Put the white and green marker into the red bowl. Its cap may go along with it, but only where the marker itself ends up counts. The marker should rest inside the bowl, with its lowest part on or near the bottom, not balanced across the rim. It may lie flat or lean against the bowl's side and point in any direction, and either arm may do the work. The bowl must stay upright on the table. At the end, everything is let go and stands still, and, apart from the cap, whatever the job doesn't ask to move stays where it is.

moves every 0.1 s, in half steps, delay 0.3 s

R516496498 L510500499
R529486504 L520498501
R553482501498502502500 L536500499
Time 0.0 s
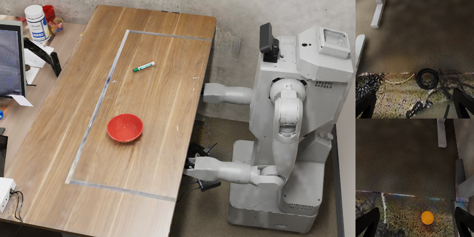C549 R480992717424562517512487599089e631961690 L462992576421561503515515598089e615961563 E500533

R569480501 L548502497
R593474497499502504500 L562502493
R608474495499500504500 L569502490
R622470491497500505500 L583502490
R630470490497500505500 L591504489
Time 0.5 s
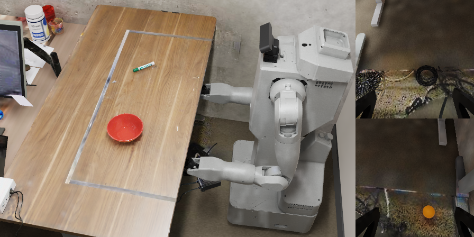C549 R493989714423562516512489599089e643960688 L471992575421561503515515598089e623960562 E500533

R636460489497502506500e640456478 L599504488
R643456486495502507500e648444475 L603504488
R647444486495502505500e652432473 L603504488
R653430485495500505500e655420470 L603504488
R647406486495500507500e651412469 L599504488
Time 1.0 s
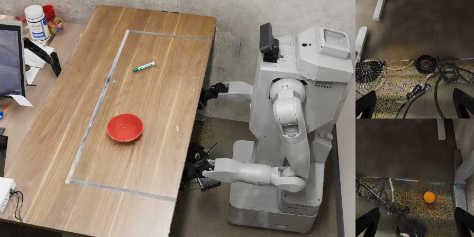C549 R519983711421560514512493599089e669953685 L492991572421561503515515598089e643956559 E500533

R643386486495500507500e647404467 L595502489
R628368488495500507500e629406466 L584502492
R612356491495502509500e610412466 L576502492
R584364492497502506500e581432473 L562500493
R560382494497500505500e554452478 L552498495
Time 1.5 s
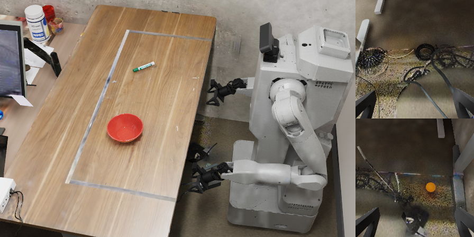C549 R541971709420559512513497599089e690943680 L512992569421561503515515598089e663949556 E500533

R528420498 L538498497
R508454503 L530500498
R501478506 L516498498
R499488504 L506496499
R497492505 L500496500
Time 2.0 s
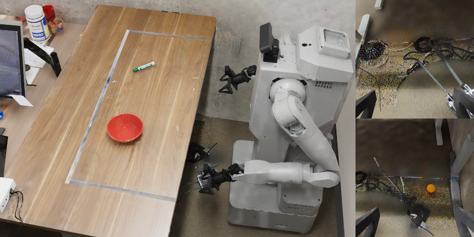C549 R555946707418556510513501599089e704931675 L525992567421561503516515598089e675941555 E500533

R497492505 L498496502
R497492505 L498496502
R497494505 L498496502
R499494504
R498496502
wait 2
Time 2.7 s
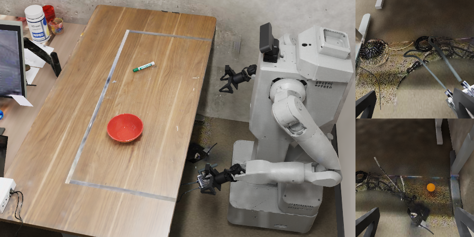C549 R555945707418556511513501599089e704931675 L527992567421561503515515598089e676940555 E500535

E500583
E500583
E500541
hold
hold
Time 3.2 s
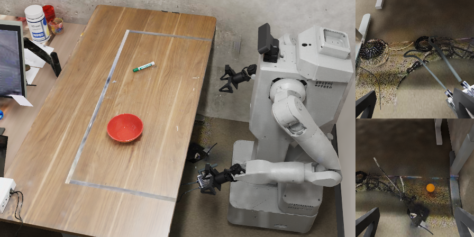C549 R555945708418556511513500599089e704931675 L527992567421561503515515598089e676940555 E500543

R500486500e502484498 L500486500e500486500
R500472500e502470498 L500472498e500472500
R500460500e502460498 L500460500e500460500
R500456500e502456498 L500456500e500456500
R500456500e502454498 L500456500e500456500
R500456500e502454498 L500456500e500456500
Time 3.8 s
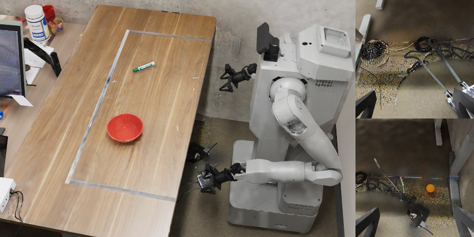C549 R555943708418556511513500599089e704929675 L527990567421561503515515598089e676938555 E500550

R500456500e502454498 L500456500e500456500
R502456500e502454498 L500456500e500456500
R500456500e502454498 L500456500e500456500
R500458500e502454498 L500456500e500456498
R500456500e502454500 L502456500e502456498
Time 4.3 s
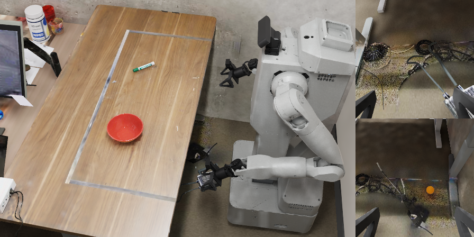C549 R555933707418556510513501599089e704919675 L527980567421561503515515598089e676928555 E500550

R502456500e502454500 L502456500e502456500
R500456500e502454500 L500456500e500456500
R500456500e502454500 L500456500e500456498
R500456500e502454500 L500454500e500456498
R502456500e502454500 L500456500e500456500
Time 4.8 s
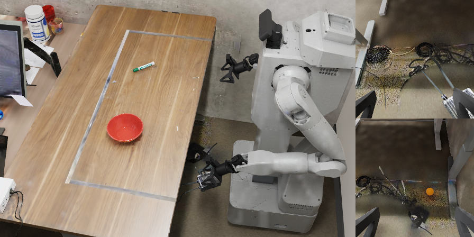C549 R555925707418556510513501599089e704911675 L527972567421561503515515598089e676920555 E500550

R502456500e502454500 L500456500e500456500
R500456500e502454500 L500456500e500456498
R500456500e502454500 L500456500e500456498
R500456502e502454500 L500456500e500456500
R502456502e502454500 L502456498e500456498
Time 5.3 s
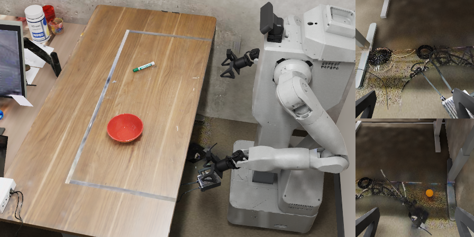C549 R555916707418556510513501599089e704903675 L527963567421561503515515598089e676911556 E500550

R502456500e502454500 L500456500e500456498
R500458500e502454500 L500456500e500456500
R500456500e502454500 L500454500e500456498
R500456500e502454500 L500454500e500456498
R502456500e502454500 L500456500e500456500
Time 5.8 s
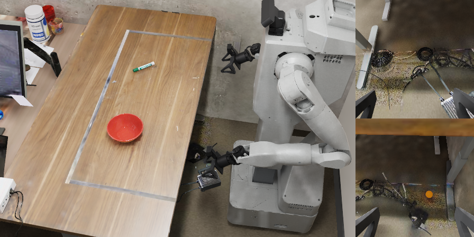C549 R555907707418556510513501599089e704893675 L527954567421561503515515598089e676902556 E500550

R502456500e502454500 L502456498e500456500
R500456500e502454500 L502456500e500456498
R500456500e502454500 L500456500e500456498
R500456502e502454500 L500454500e500456500
R502456502e502454500 L500456500e500456500
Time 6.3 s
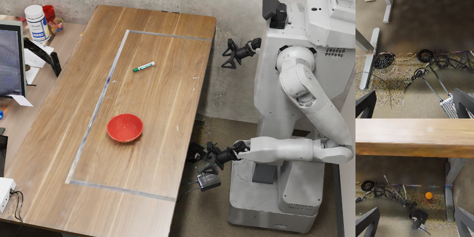C549 R555899707418556510513501599089e704885675 L527946567421561503515515598089e676894556 E500550

R502456500e502454500 L500456500e500456498
R500456500e502454500 L500456500e500456498
R500456500e502454500 L500456500e500454500
R500456500e502454500 L500456500e500454500
R502456500e502454500 L500454500e500456498
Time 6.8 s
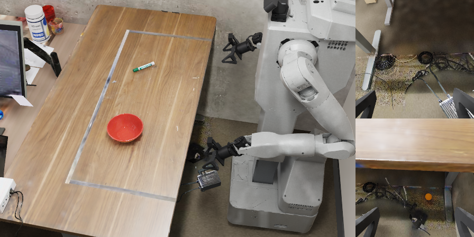C549 R555889707418556510513501599089e704876675 L527936567421561503515515598089e676884556 E500550

R502456500e502454500 L502456500e502456498
R500458502e502454500 L502456500e500456498
R500456500e502454500 L500456500e500456498
R502456500e502454500 L500454498e500456498
R502456500e502454500 L500454498e500456498
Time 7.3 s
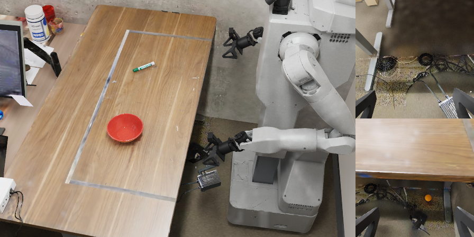C549 R555881707418556510513501599089e704868675 L527929567421561503515515598089e676877556 E500550

R500456500e502454500 L500456500e500456500
R500456500e502456500 L500458500e500456500
R500472502e502470500 L500472500e500470500
R500486502e502484500 L500484500e500484500
R502496500e502494500 L500494500e500494498
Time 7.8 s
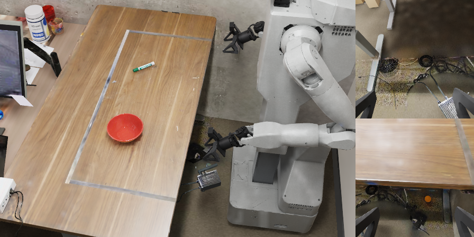C549 R555872707418556510513501599089e704859675 L527919567421561503515515598089e676868556 E500550

Re502496500 Le500498500
Re502496500 Le500498500
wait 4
B500505502
B501510505
B501514507
B501518508
B502519508
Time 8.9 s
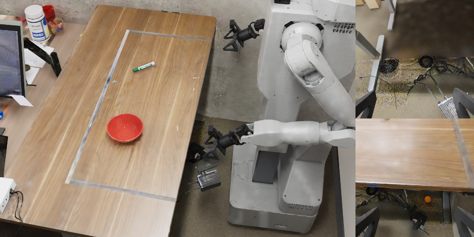C549 R555870707418556510513501599089e704856674 L527917567421561503515515598089e677865555 E500550

B502519508
B502519508
B502519508
B502519509
B502519509
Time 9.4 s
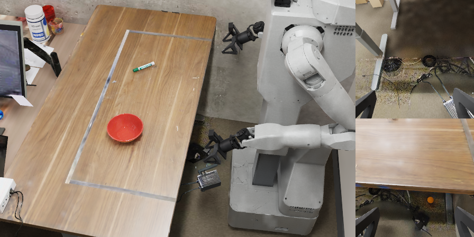C549 R553870700418556509511501599089e702856671 L527917559421561501513515598089e677865551 E500550

B503519509
B503519508
B503520508
B502520508
B502520508
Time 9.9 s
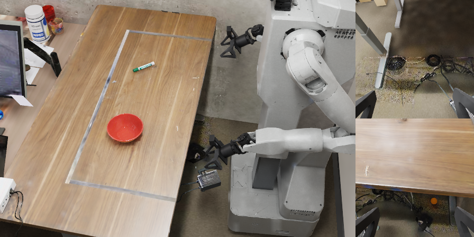C549 R550870693417556507509501600089e700856667 L527917552421561499511515598089e678865547 E500550

B502519508
B502519509
B502519509
B502519509
B502519509
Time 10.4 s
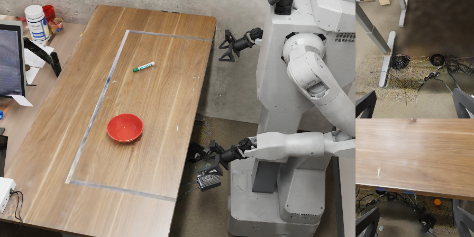C549 R547870686417556505507501600089e698856663 L528917544421561498509515598089e678865542 E500550

B502519508
B502519508
B502519508
B502519508
B502519508
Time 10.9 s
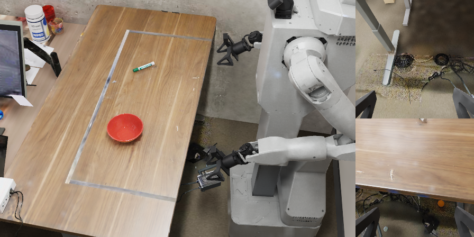C549 R545870678417556503505501600089e696856659 L528917536421561496506515599089e679865537 E500550

B502520508
B502520509
B501520509
B501519509
B501519508
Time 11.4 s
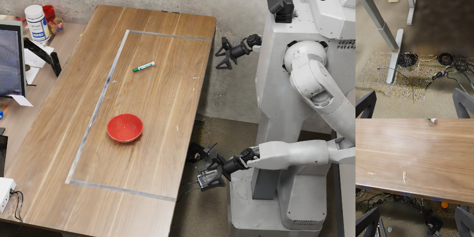C549 R542870670417556501502501600089e694856654 L529917528421561494504515599089e679865532 E500550

B501519508
B500514506
B500510503
B499505501
hold
